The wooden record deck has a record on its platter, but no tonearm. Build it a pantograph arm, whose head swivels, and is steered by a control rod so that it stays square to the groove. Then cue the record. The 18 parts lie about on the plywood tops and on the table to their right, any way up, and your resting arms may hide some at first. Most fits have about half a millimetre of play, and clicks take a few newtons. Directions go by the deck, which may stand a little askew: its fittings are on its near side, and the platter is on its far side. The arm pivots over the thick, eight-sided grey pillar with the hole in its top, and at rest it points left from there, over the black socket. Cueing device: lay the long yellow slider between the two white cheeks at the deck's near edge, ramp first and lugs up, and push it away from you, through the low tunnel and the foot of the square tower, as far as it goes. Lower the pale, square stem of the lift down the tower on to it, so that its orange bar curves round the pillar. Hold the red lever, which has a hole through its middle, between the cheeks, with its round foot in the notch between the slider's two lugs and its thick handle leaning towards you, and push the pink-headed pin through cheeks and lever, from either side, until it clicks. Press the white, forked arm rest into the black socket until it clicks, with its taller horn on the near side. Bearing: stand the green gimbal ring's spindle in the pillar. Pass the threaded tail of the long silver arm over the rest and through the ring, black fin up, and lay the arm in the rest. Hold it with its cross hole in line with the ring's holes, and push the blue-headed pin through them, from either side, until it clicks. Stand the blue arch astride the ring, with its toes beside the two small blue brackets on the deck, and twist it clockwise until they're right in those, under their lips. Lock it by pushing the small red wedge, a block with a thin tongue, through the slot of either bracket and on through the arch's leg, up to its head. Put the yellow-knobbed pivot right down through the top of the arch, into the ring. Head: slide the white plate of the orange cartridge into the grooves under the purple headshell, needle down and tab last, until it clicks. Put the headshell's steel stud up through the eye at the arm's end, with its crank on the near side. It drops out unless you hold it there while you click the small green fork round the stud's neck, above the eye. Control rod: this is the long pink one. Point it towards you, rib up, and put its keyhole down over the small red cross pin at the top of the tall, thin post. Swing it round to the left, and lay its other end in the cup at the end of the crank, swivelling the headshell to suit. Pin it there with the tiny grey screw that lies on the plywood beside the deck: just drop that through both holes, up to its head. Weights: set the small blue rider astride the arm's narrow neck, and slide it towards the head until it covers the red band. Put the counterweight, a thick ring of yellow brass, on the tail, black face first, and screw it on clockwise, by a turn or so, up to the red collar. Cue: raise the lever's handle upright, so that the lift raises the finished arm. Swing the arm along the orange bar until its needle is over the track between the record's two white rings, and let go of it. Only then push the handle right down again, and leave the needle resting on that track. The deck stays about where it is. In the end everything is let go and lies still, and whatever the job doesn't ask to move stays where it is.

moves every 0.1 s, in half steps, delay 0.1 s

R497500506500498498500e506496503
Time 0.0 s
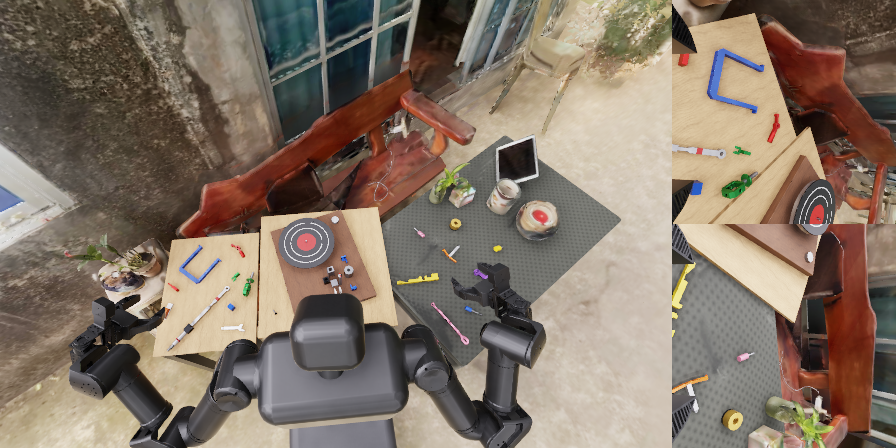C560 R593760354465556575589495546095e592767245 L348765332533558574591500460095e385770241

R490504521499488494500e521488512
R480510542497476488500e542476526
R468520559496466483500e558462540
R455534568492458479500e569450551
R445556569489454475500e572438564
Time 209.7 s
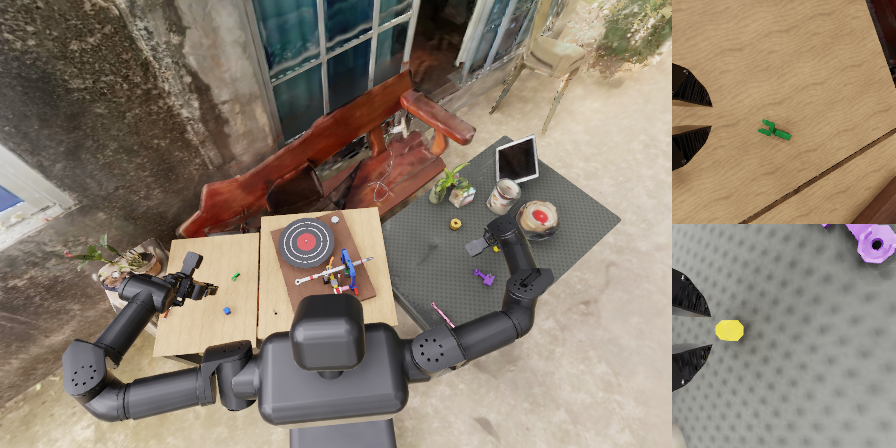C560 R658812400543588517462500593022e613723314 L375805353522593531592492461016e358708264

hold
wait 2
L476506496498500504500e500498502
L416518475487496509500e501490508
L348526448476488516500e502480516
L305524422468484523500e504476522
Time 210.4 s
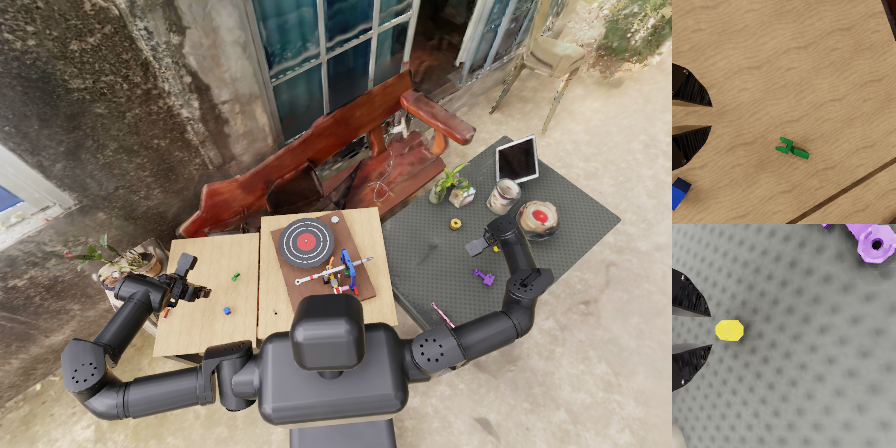C560 R658812400543588517462500593022e613723314 L360808348516596524593494464016e358706266

L304512410464484522500e503478528
L336498415468486519500e503482530
L395494443479490512500e502488520
L456496473491494505500e501496508
L493500493
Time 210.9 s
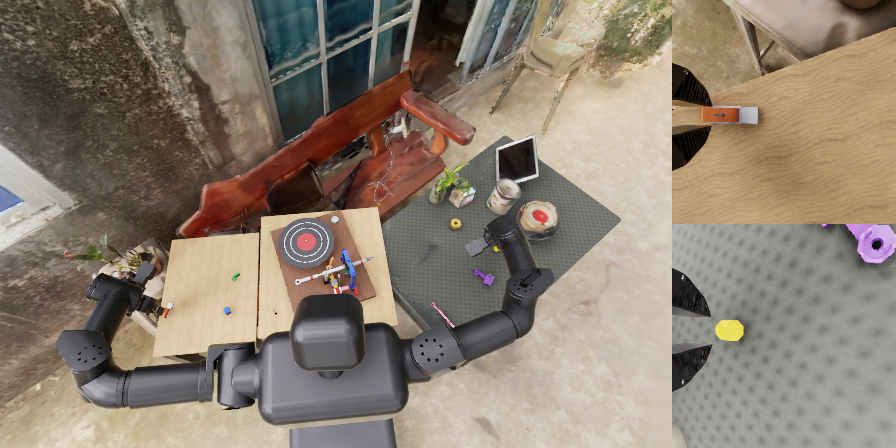C560 R658812400543588517462500593022e613723314 L327808333501600503596500474016e359702270

hold
hold
hold
hold
R498512498500502500518
R494524497500504502518
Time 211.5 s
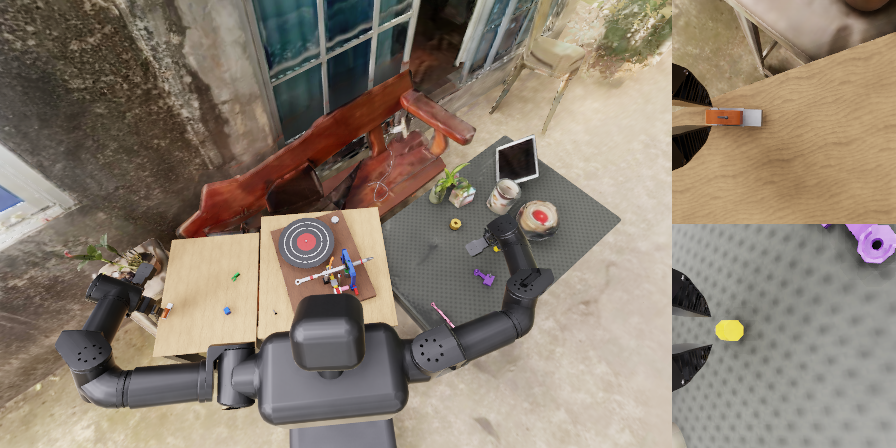C560 R659813400543588517463500593024e613724315 L327808332501600503597500474016e359702271

R492526499498502504514
R496526502498502502506
R502528500
R502524498
R506520501
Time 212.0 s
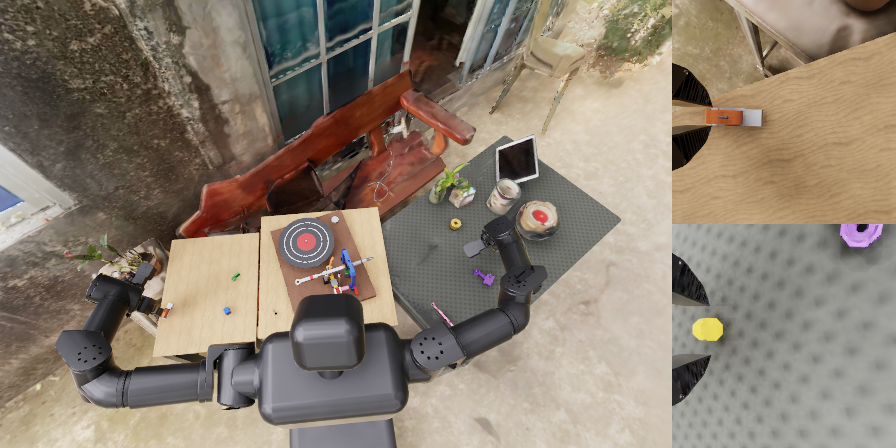C560 R658819400542589516465500594040e612726317 L327809332501600503597500474016e359702270

R508520503
R508520503
R504512500
R502508500
R502510500
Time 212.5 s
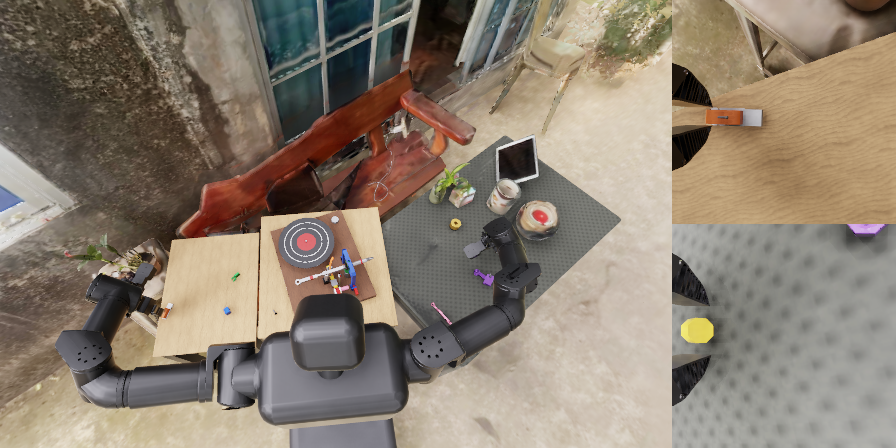C560 R660822400543589516465500594040e610728320 L327809332501600503597500474016e359702270

R500508500500500502460
R500504500500500502460
R500502502500500500470
R498502500498500500482
R496502500498500500482
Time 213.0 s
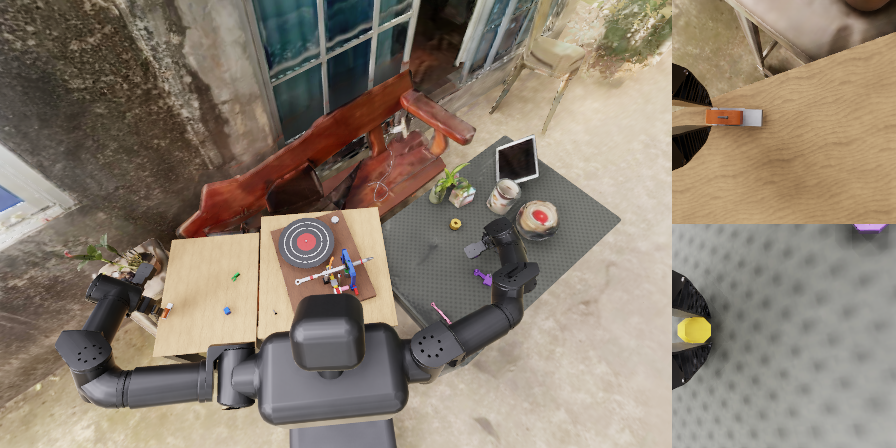C560 R660823400542589516465500594020e609728320 L327809332501600503597500474016e359702270

R496502500500500500482
R498490500
R496478500
R498476502
R497474506
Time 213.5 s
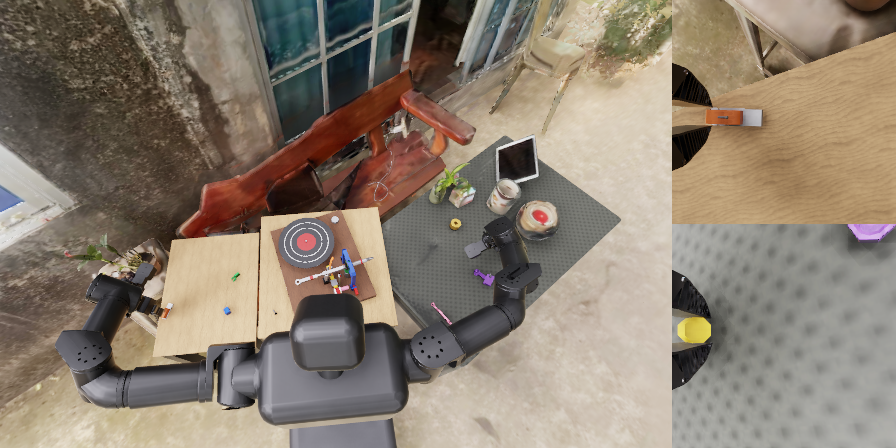C560 R660821400542589515466500594020e610727319 L327809332501600503597500474016e359702270

R498472504
R498474504
R496486504
R496494504
hold
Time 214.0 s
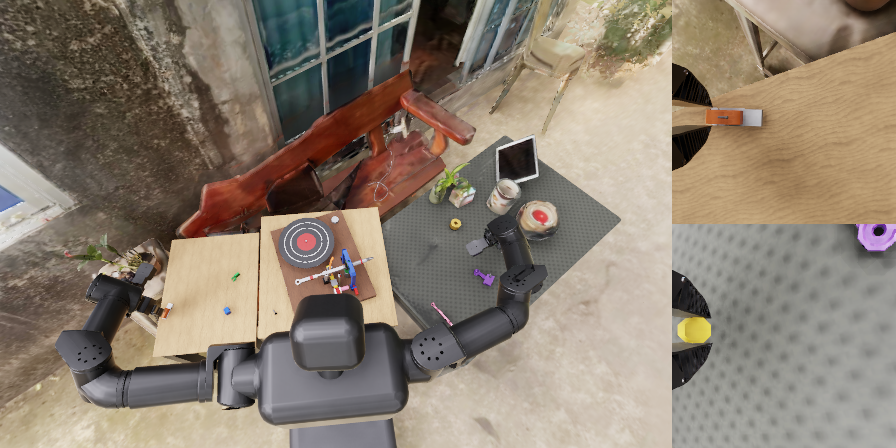C560 R660816400542589515466500594020e611725318 L327809332501600503597500474016e359702270

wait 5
R487502505500500504490e498500504
R454502513499500512490e495498508
R405502528498498522490e493496511
R353498539497496530490e490494517
R313492541494494538490e488492519
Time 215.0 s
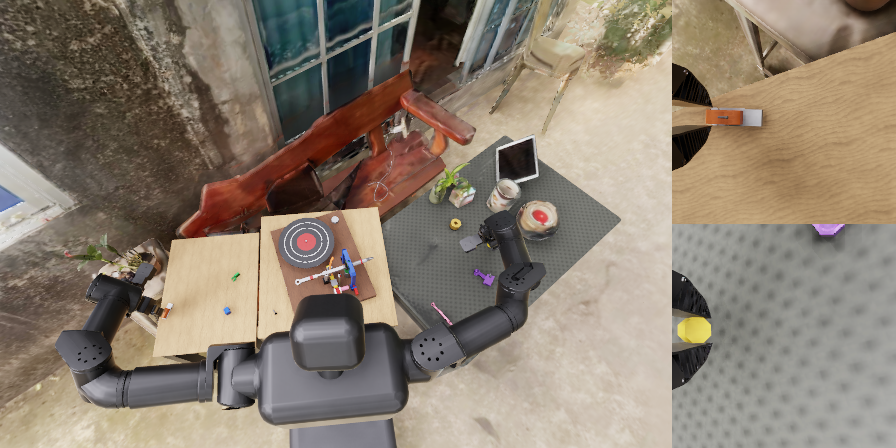C560 R647817403532594514466498594020e610725320 L327809332501600503597500474016e359702270

R284480532491492545490e486490523
R263464518487488549490e485488525
R253448497481482548490e483486524
R251432477477478548490e481486526
R267418456475474546490e481484524
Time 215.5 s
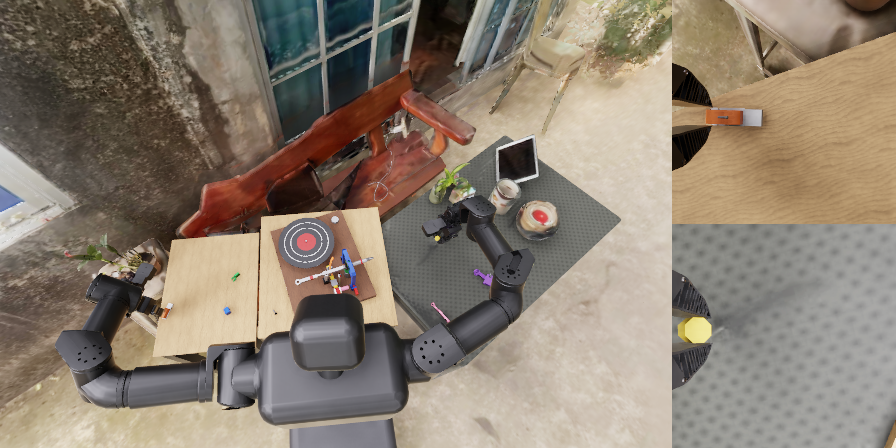C560 R582806405486599498457495590020e607722326 L327809332501600503597500474016e359702270

R291410436474470542490e484484522
R319408425474470536490e484484520
R351414420475470530490e486486519
R385424426477474524490e486488515
R420442441484480516490e491490511
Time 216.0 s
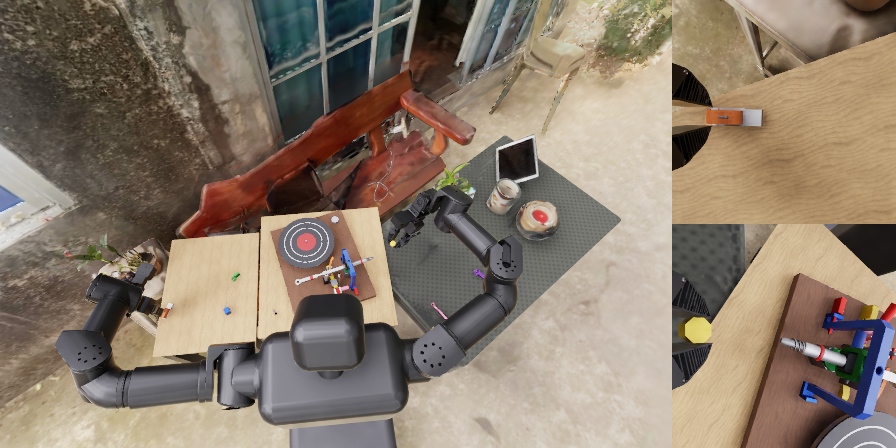C560 R542786388462588471438499579020e603718330 L327809332501600503597500474016e359702270

R455466465491488509490e493494507
R481486486496494504490e496498504
R494498497
hold
hold
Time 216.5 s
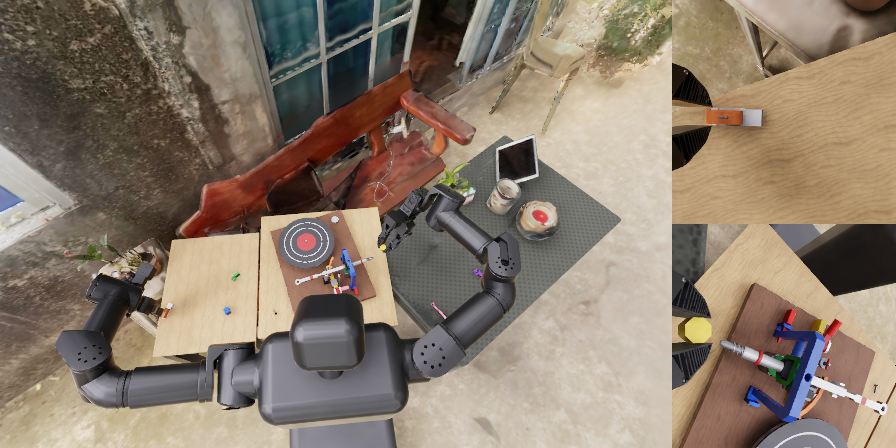C560 R534780382459583463432499574020e601717332 L327809332501600503597500474016e359702270

hold
R457492492495496506490e486500515
R369470464482488518490e455502544
R306452432473480527490e429504563
R340460431476480522490e436504552
R431484465487490509490e469502523
R486498495
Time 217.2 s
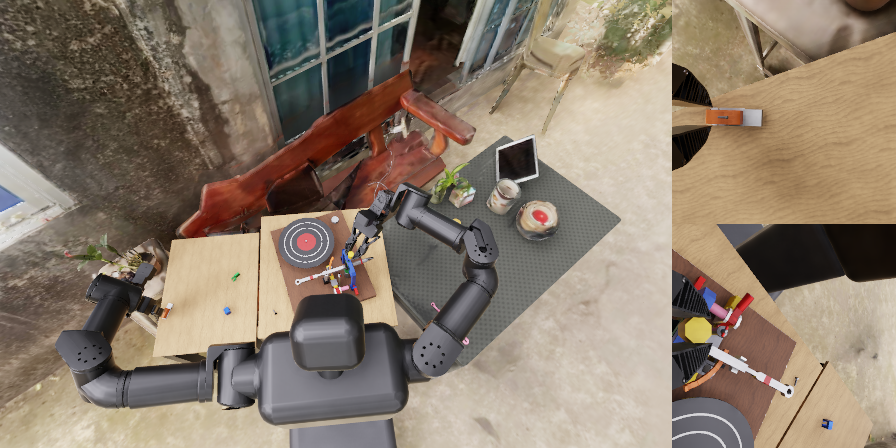C560 R503772371453569446424499565020e591718342 L327809332501600503597500474016e359702270

hold
hold
hold
R500510500500502498504
R500516500
R502518498
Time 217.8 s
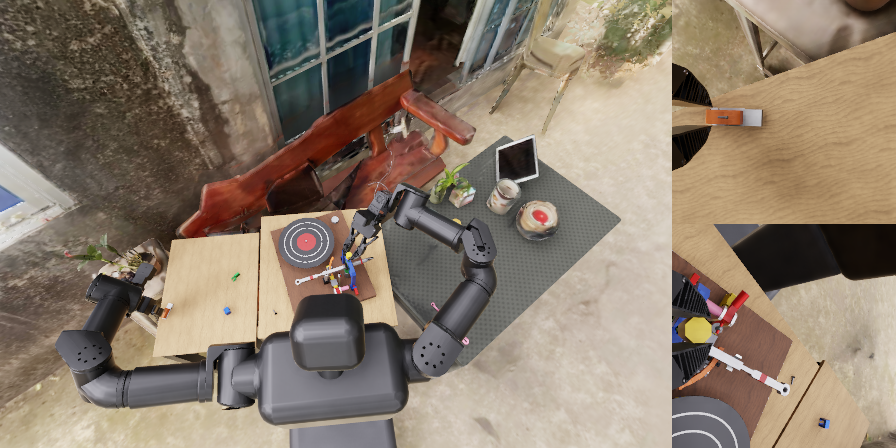C560 R502772371452569446425500566020e590718342 L327809332501600503597500474016e359702270

R500516498
R500514500
R500514500
R500512500
R500510500
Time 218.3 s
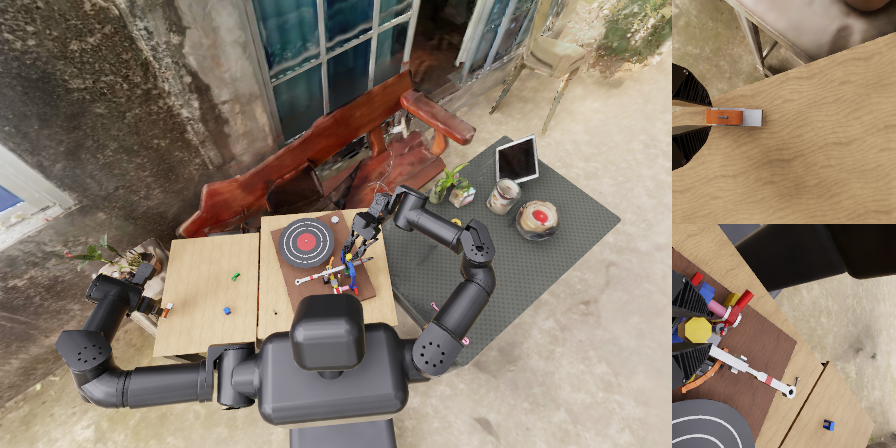C560 R503775370452569446425500566020e590719342 L327809332501600503597500474016e359702270

R500510500
R500510500
R500510500
R500510500
R500510500
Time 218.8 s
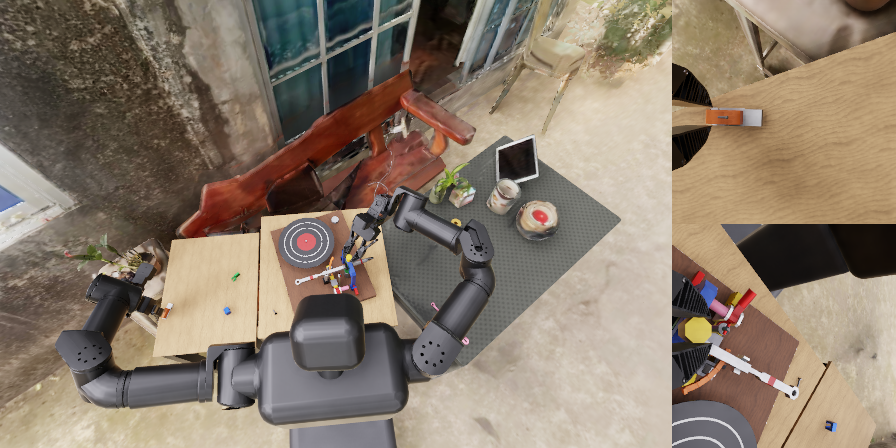C560 R503777371452569446425500566020e589720342 L327809332501600503597500474016e359702270

R500508500
R500508500
R500508500
R500510500
R500510500
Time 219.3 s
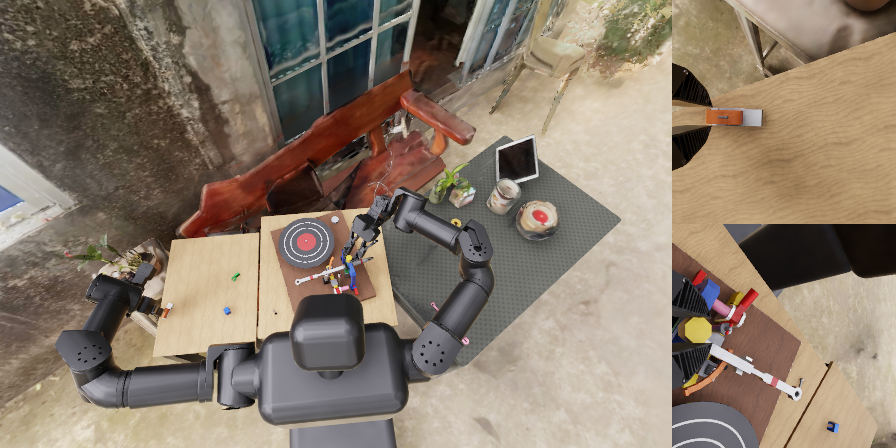C560 R503779371452569445425500566020e589721343 L327809332501600503597500474016e359702270

R500508500
R500508500
R500508500
R500506498
hold
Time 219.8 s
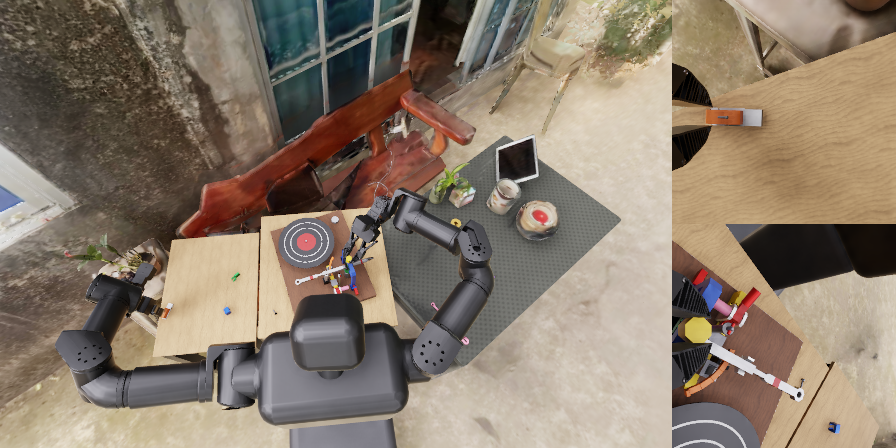C560 R502780371452569445425500566020e589721343 L327809332501600503597500474016e359702270

hold
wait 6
R502502500500500500515
R502502500500500500515
R502502500500500500513
R502502500500500500505
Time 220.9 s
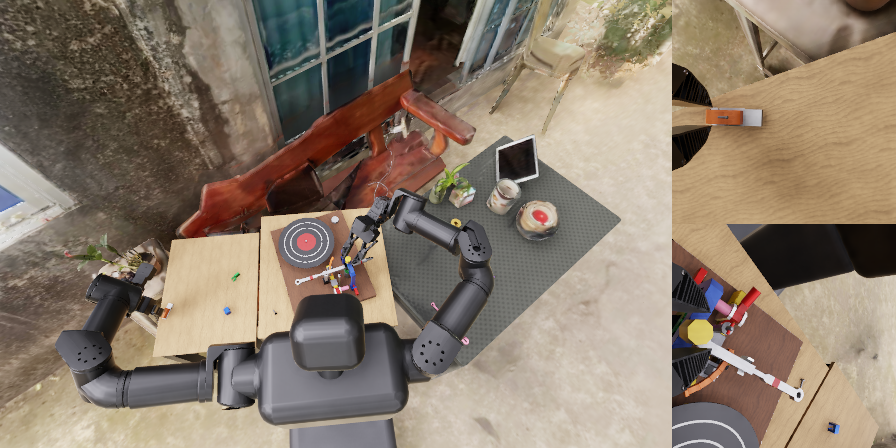C560 R502780370452569446424499565032e589721343 L327809332501600503597500474016e359702270

hold
hold
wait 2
R504490504
R507478509
R509468511
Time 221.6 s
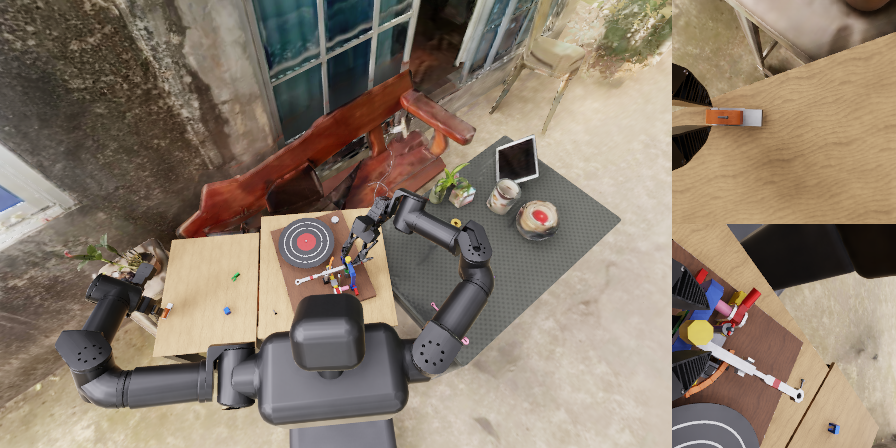C560 R503780371453569445424500565033e589721343 L327809332501600503597500474016e359702270

R505462513
R505462513
R505462513
R505462513
R503466510
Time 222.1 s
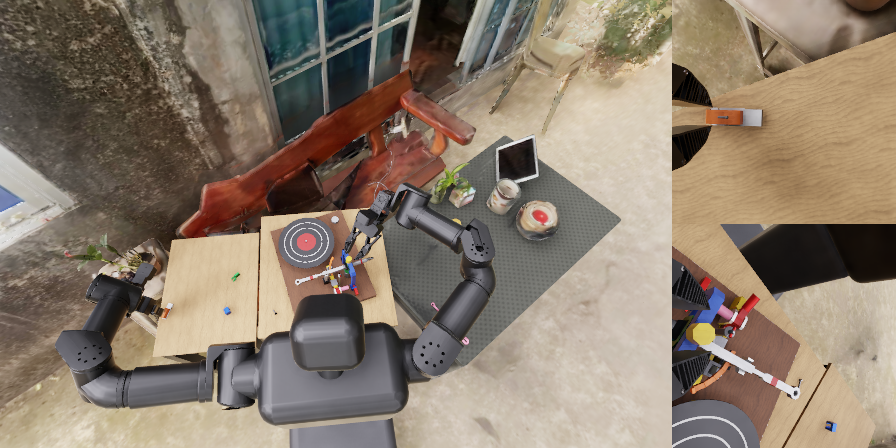C560 R505774373453569445424500565033e589719342 L327809332501600503597500474016e359702270

R499478508
R498486504
R498490502
R496490502
R496490502
R498490502
R498490502
R496490502
R496490502
R496490500
R496490500
R496490500
R496490500
R525500507497508490500e511488491
R595526516491528467500e537470472
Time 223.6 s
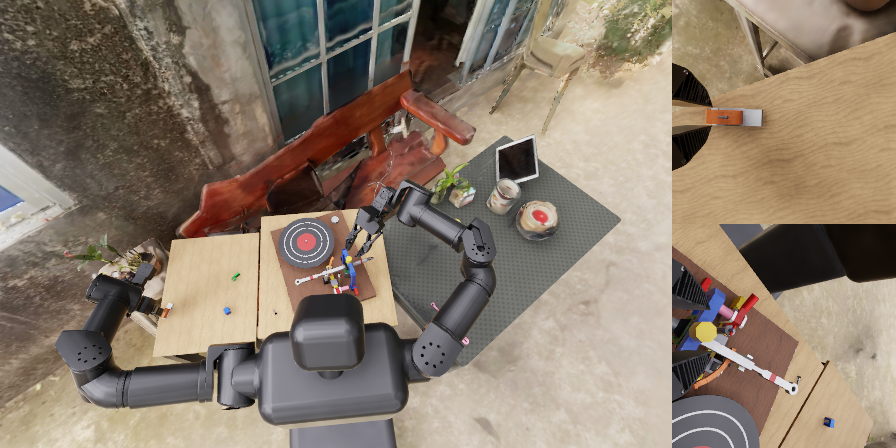C560 R506771374453570446425501566033e590717341 L327809332501600503597500474016e359702270

R651544515485542454500e557462452
R634534506486536462500e549470457
R560514500494516483500e522486478
R510500499
hold
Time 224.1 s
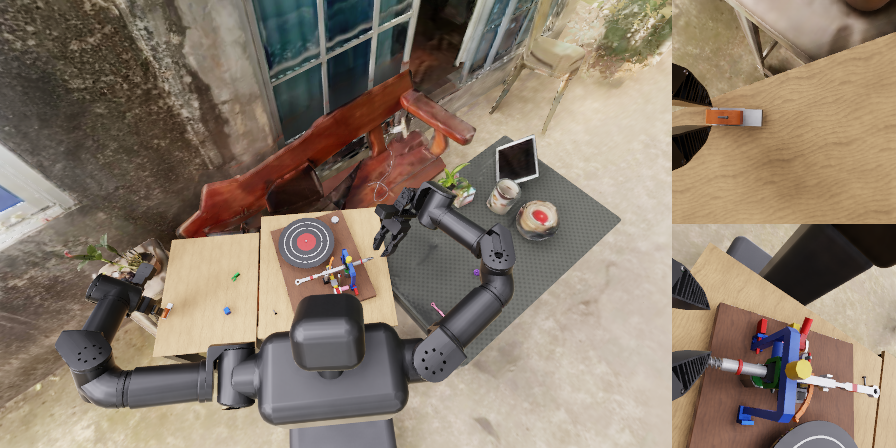C560 R530778376459576450446524581033e599712335 L327809332501600503597500474016e359702270

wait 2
R504506500500504498500e502498498
R519526508499512490500e502498496
R542554520498526478500e504496496
R569578529497538468500e505494494
R599596530498546460500e507492493
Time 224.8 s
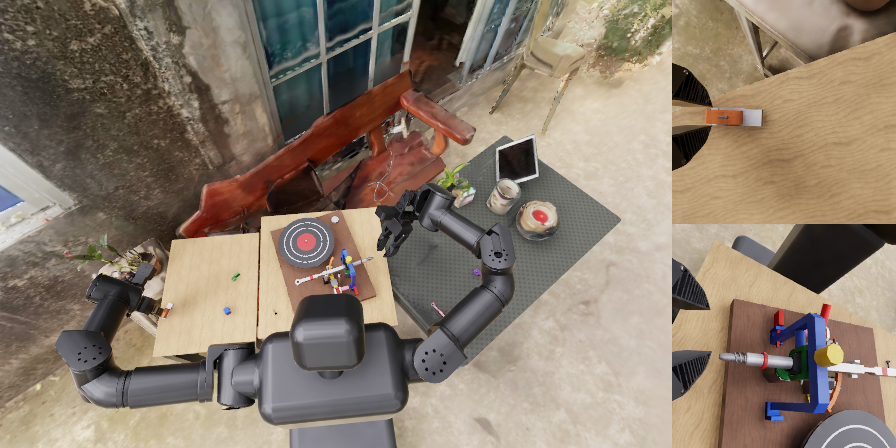C560 R538787380463581455464532588033e599711334 L327809332501600503597500474016e359702270

R634606528501552450500e509490489
R669604519504554442500e511490487
R698594508507552436500e512490485
R720576494507548432500e511490487
R727552479509544431500e511490487
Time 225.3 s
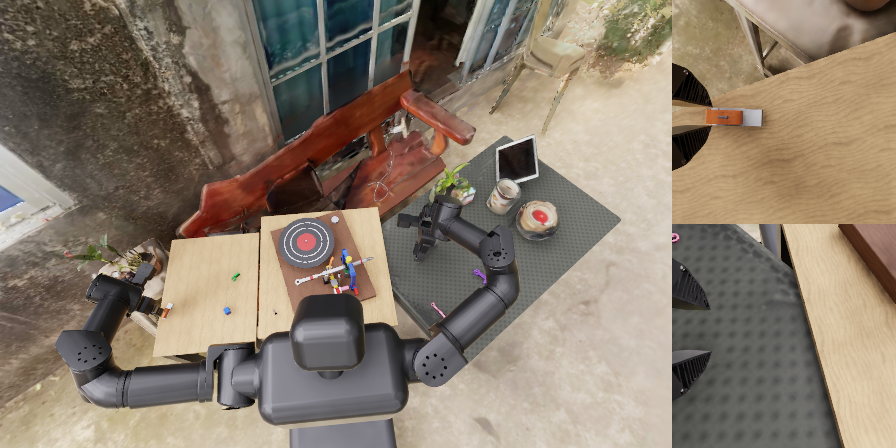C560 R576811384489595470519531593033e601709332 L327809332501600503597500474016e359702270

R724526469509538433500e512490485
R701504458506530440500e509492487
R669488459505524448500e509492489
R628482465504518460500e507494491
R577486478502510476500e505496494
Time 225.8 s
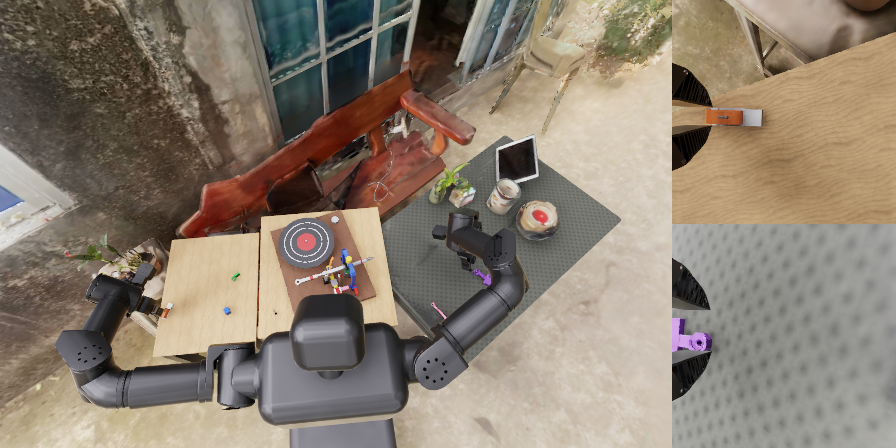C560 R629814375535590474556503583033e603707329 L327809332501600503597500474016e359702270

R531494491501504492500e502498496
R510498499
R504498500
hold
hold
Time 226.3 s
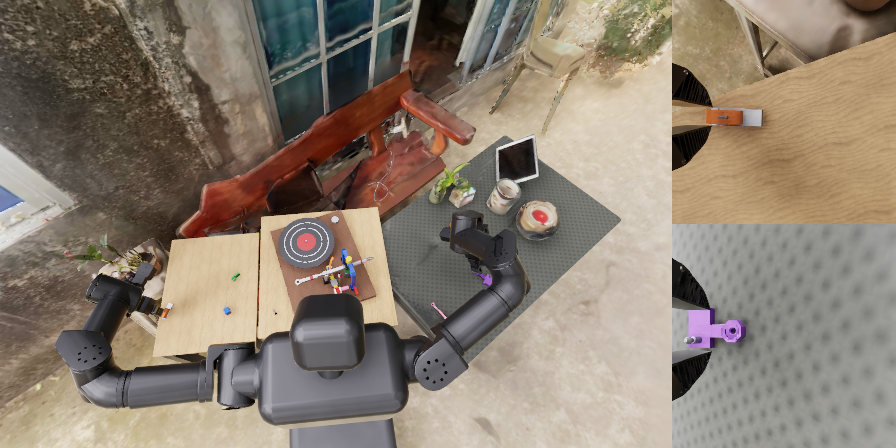C560 R632813374538589473557500582033e603706328 L327809332501600503597500474016e359702270

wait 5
R500512502500500500509
R498524502500500500509
R496526502500500500507
R496526502
R500526502
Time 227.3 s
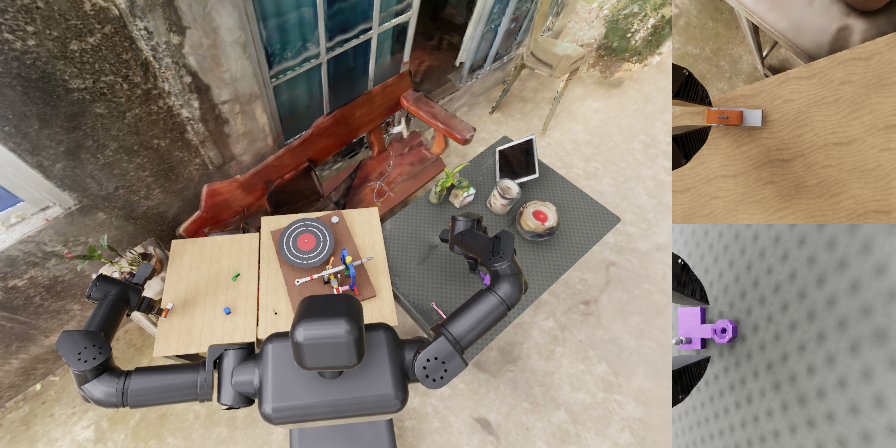C560 R633817374538589473557500582041e603709329 L327809332501600503597500474016e359702270

R500522500
R502518500
R504518498
R504520496
R502516496
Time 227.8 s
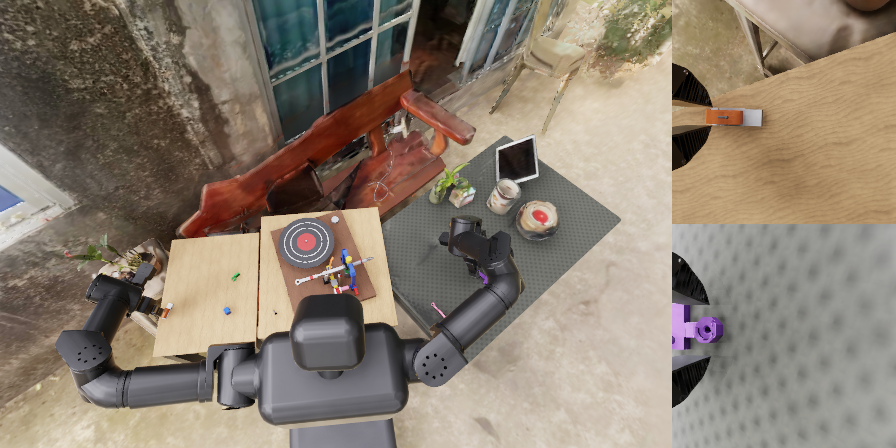C560 R634822373538589473557500582042e603712330 L327809332501600503597500474016e359702270

R502512498
R502506500502500502460
R500504500502500502460
R498502500500500500468
R496502500500500500480
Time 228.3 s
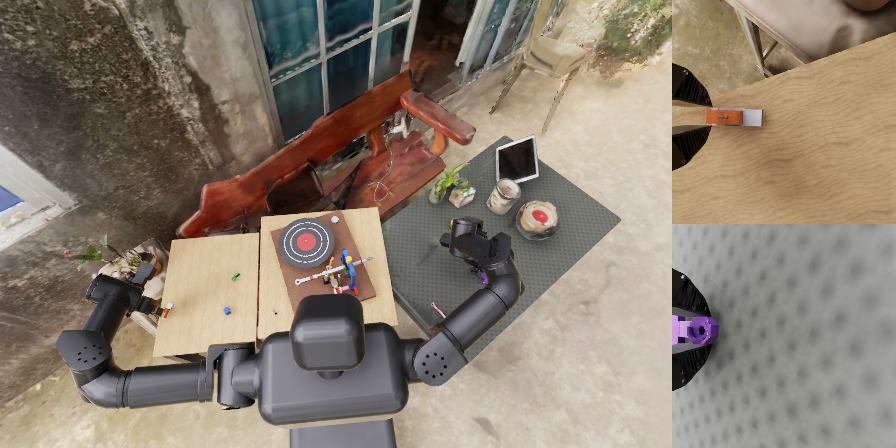C560 R635823373538589474557500582022e603712330 L327809332501600503597500474016e359702270

R496502500500500502480
R496504500500500502480
R496492500
R496478500
R498476500
R500476500
R500474498
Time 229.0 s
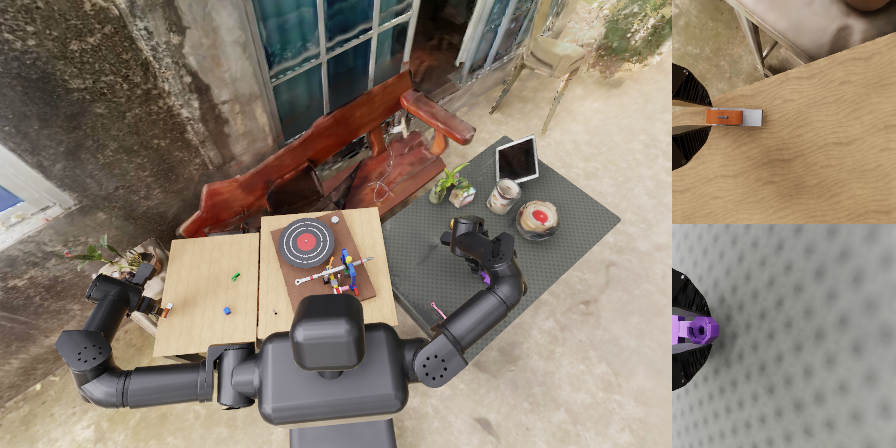C560 R634820373537589474557500582022e604711329 L327809332501600503597500474016e359702270

R500476500
R498488500
hold
hold
hold
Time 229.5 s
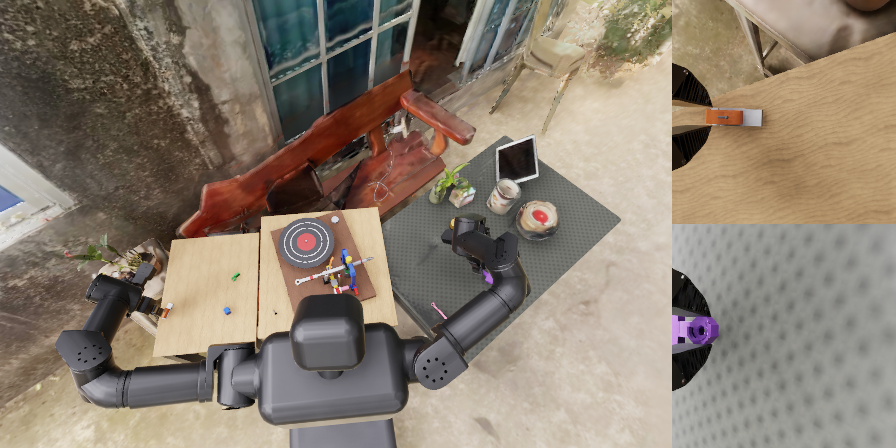C560 R634816373537589474557500582022e604708328 L327809332501600503597500474016e359702270

hold
L501510506506502499519
L503522510512502499519
L503524506510500499515
L506522505508500497506
L503524508508502499500
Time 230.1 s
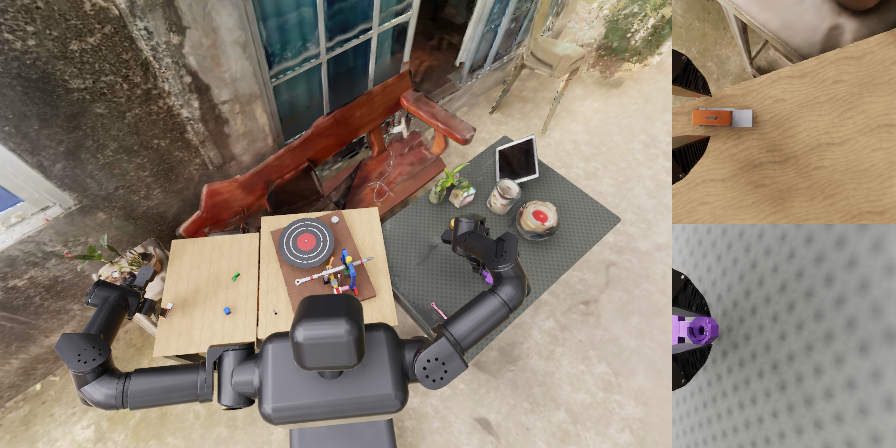C560 R634816373537589474557500582022e604708328 L327812334502600509596501473034e359703269

L502522504
L502520502
L500520504
L500522502
L500514500
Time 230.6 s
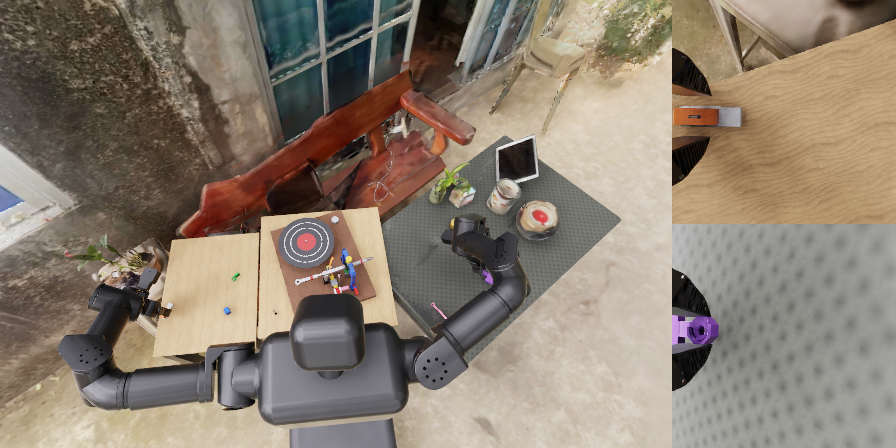C560 R634816373537589474557500582022e604708328 L328817335502599512596501473035e358706269

L500508500
L498510500
L500508500500500498466
L500504500502500500466
L498502500500500500475
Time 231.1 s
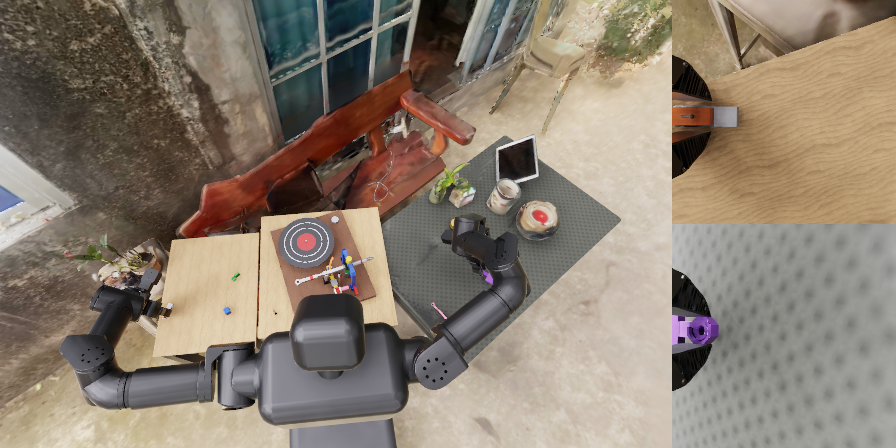C560 R634816373537589474557500582022e604708328 L328819336503599513596501473020e358708270

L500502498498500500487
L500502498500500500487
L500502498500500500487
L500490498
L500478498
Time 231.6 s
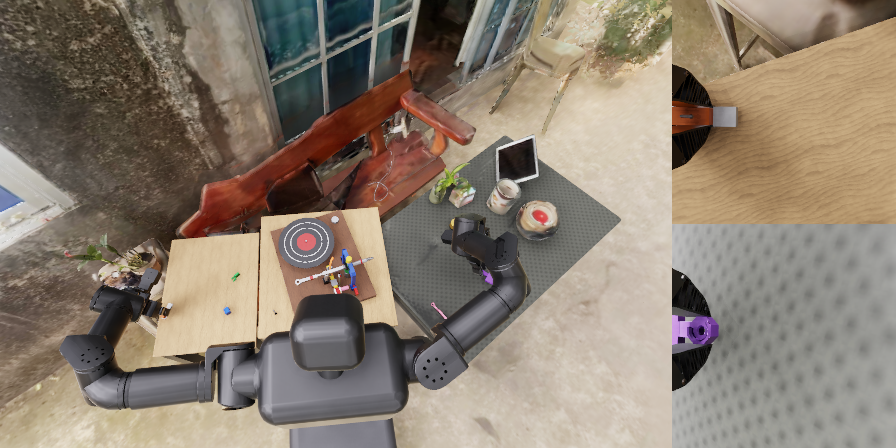C560 R634816373537589474557500582022e604708328 L328819335503599513596501473014e358707269

L500476500
L502474504
L502472502
L500474504
L500486502
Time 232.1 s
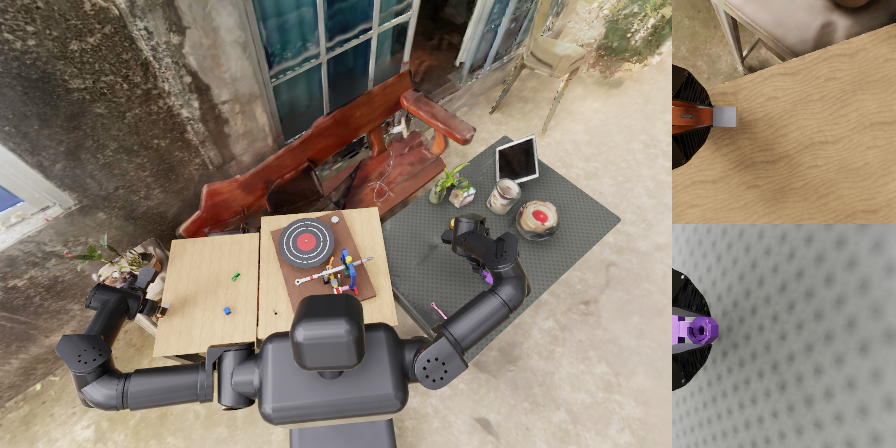C560 R634816373537589474557500582022e604708328 L327813335502599512596501473014e359703269

L504496502
hold
hold
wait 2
R463504508499498512490e500500498
R369500527499492546490e507498491
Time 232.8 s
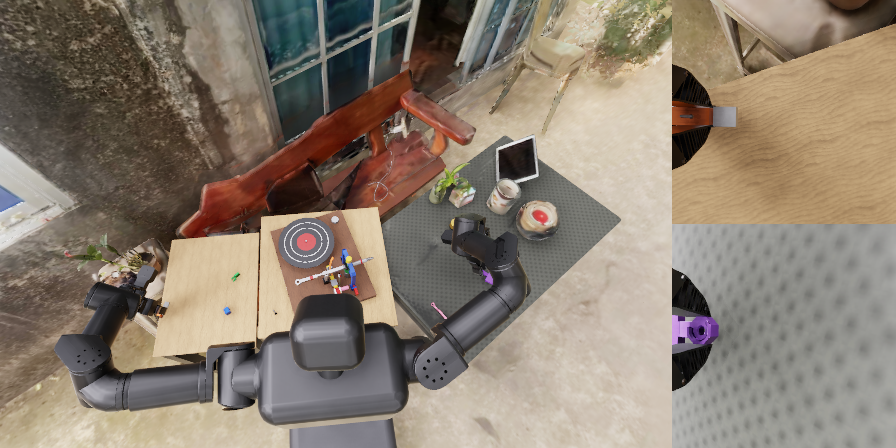C560 R633816373536590474557501582022e605708327 L328812335503599512596501473014e359703268

R262470548500480582490e516496478
R211406553500464599490e521496470
R228348541504452595490e522494466
R297334515508452575490e519494468
R385378502507466545490e514496477
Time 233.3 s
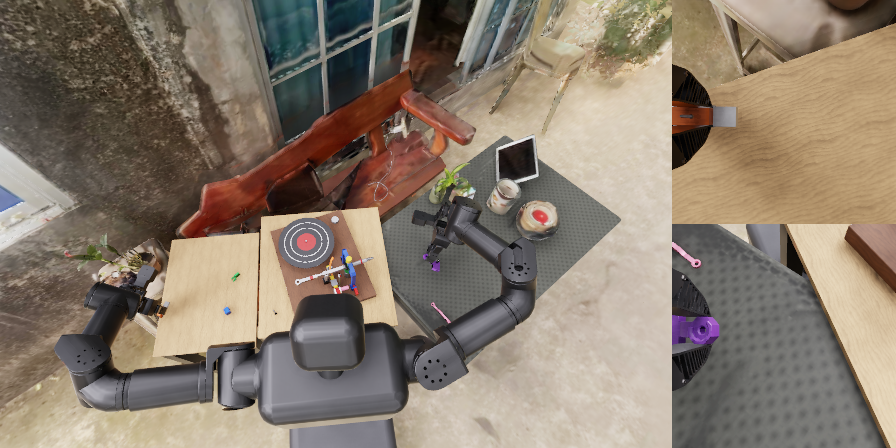C560 R571792381471591471513534593022e609707322 L328812335503599512596501473014e359703268

R456446499504486519490e505500490
R490488499
hold
hold
hold
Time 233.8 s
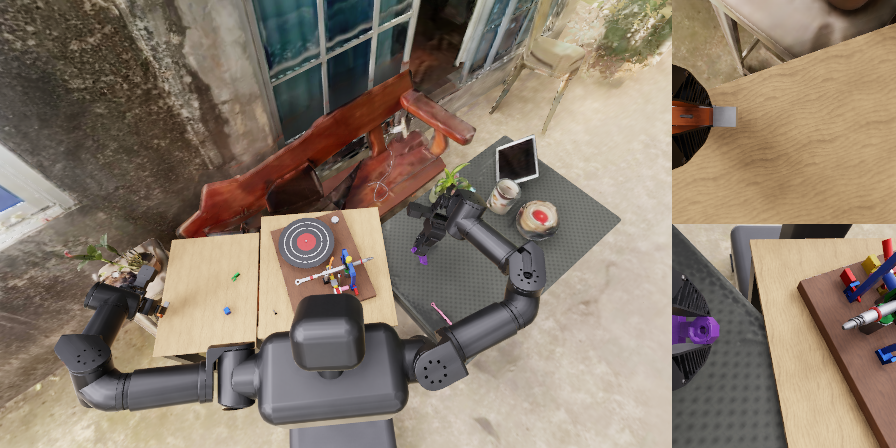C560 R565785381466589471505532594022e610707320 L328812335503599512596501473015e359703268

hold
R493500505502496500490e498500504
R478500520508488503490e491502513
R454498539516478504490e483504526
R426498555525470509490e474508538
R393496561531462513490e467514547
R365494561532456519490e460524554
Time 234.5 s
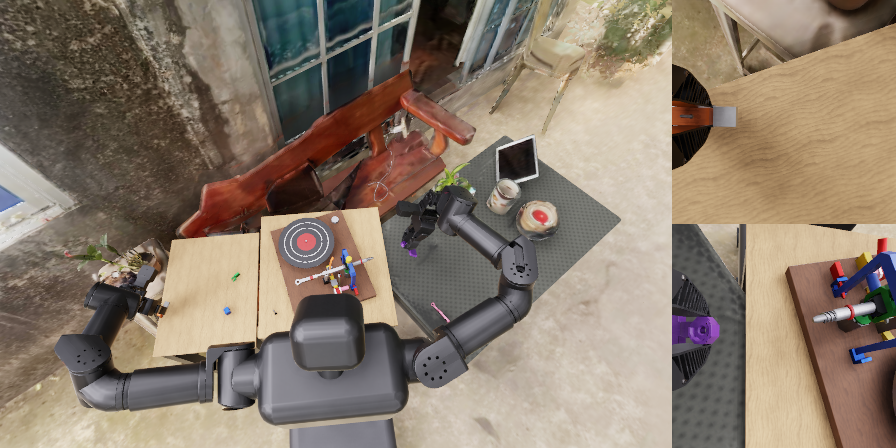C560 R553785389466591477486519597022e606709325 L328812335503599512596501473015e359703268

R332490551535450530490e452534559
R311484535534450538490e448546557
R295476515532450543490e442558554
R289462495531452551490e439568550
R299448475526456559490e440576540
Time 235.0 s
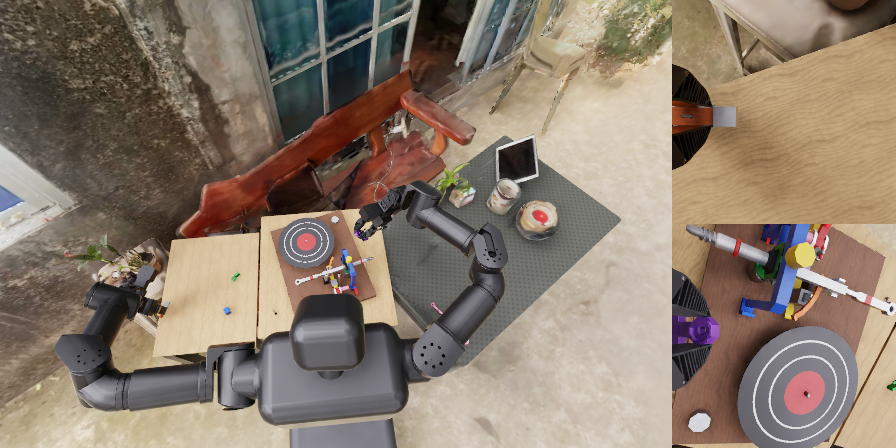C560 R507780398446583486446478581022e594719339 L328812335503599512596501473015e359703268

R319436461522462563490e441580530
R346428456518470562490e444580518
R376422455514476560490e449576511
R408426460510482555490e455568503
R437436469507488545490e464558498
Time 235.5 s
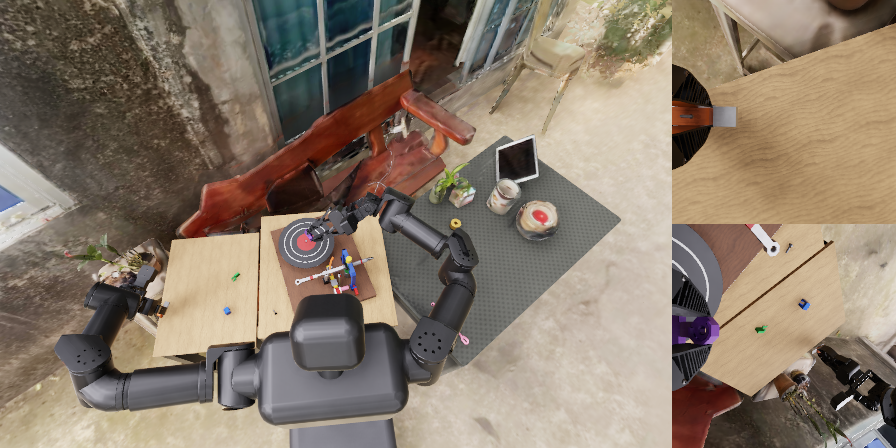C560 R467762387415548477449435556022e580737345 L328812335503599512596501473015e359703268

R460452480503492532490e472544497
R479470490502496520490e482526498
R492488499501500510490e494512497
R498498504
R500500502
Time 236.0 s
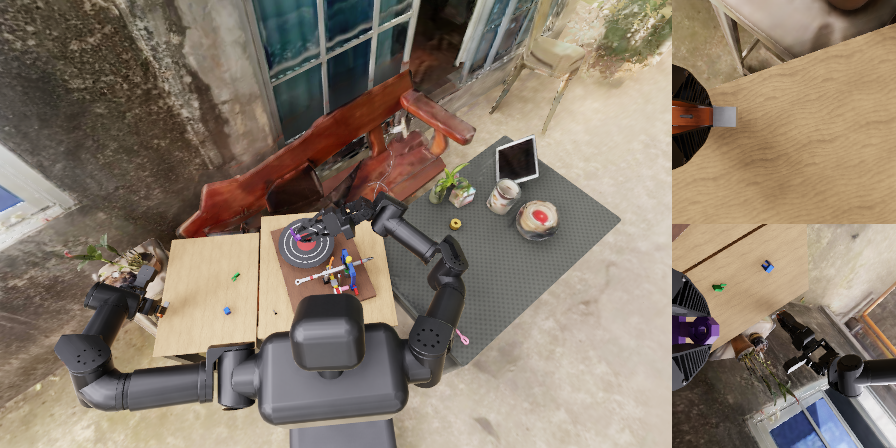C560 R459753383408530474460424552022e575745344 L328812335503599512596501473015e359703269

hold
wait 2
L575504556516504478490e496518502
L741478676550516429490e489558507
L702476643540516442490e491550507
L731414654551520435490e495558514
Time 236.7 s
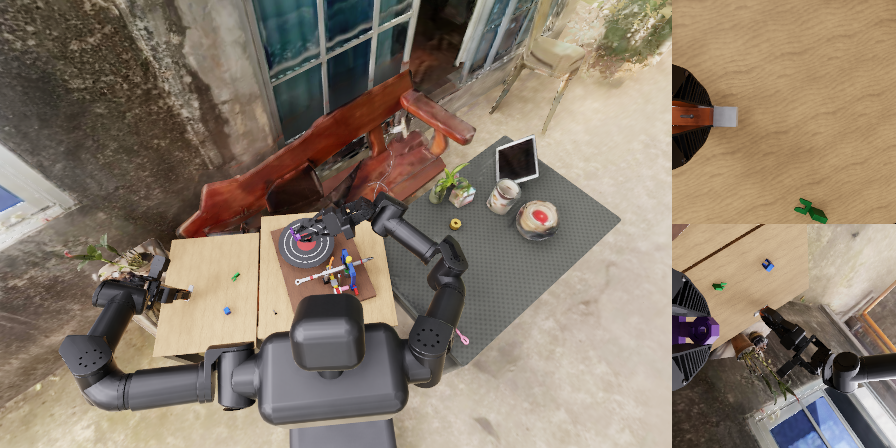C560 R459753383408529474461424552022e575746344 L354810354530591529592481466015e358708269

L719384643551518435490e496556516
L641424581530514459490e499538512
L522478518507504493490
hold
hold
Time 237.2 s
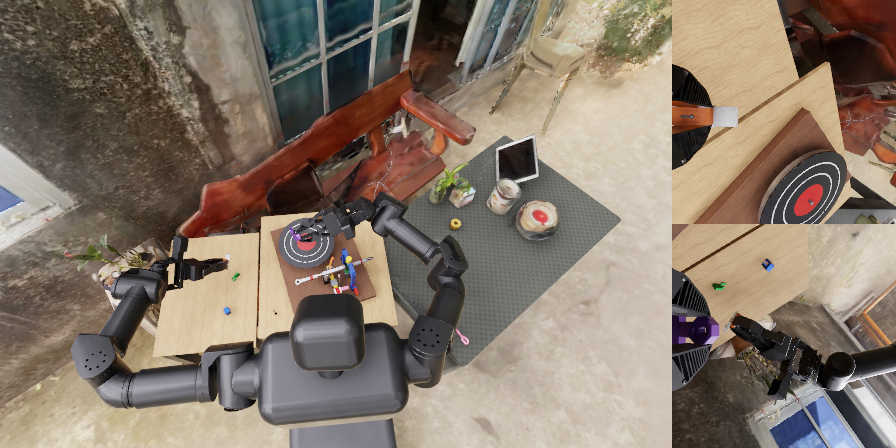C560 R459753383408529474461424552022e575746344 L386794375560566545578463450015e357717272

L500504498
L500504498
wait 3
L523496506503502492490e500508502
L585480531511504473490e501536512
L657450554521508448490e503570526
L704410567531512429490e512596537
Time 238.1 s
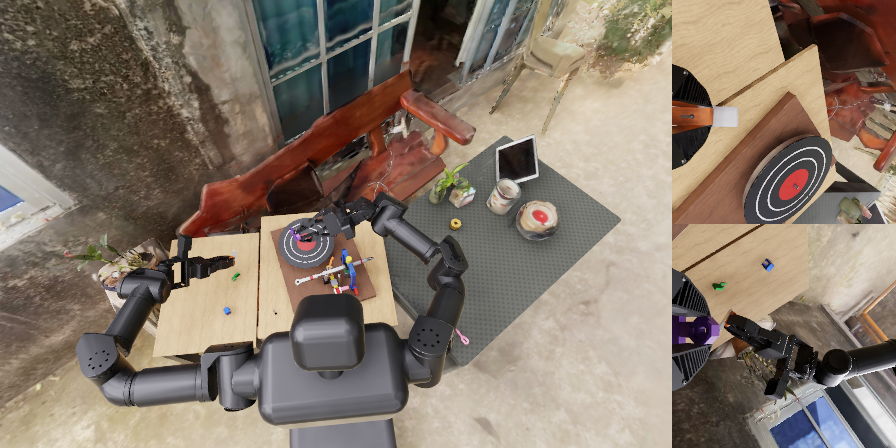C560 R459753383408529474461424552022e575746344 L398792379569555547572455447015e358723274

L706374565533512417490e522608544
L686356553531508415490e533608548
L645352541526506422490e538594546
L600374524518504438490e536574538
L555420514512502463490e524544525
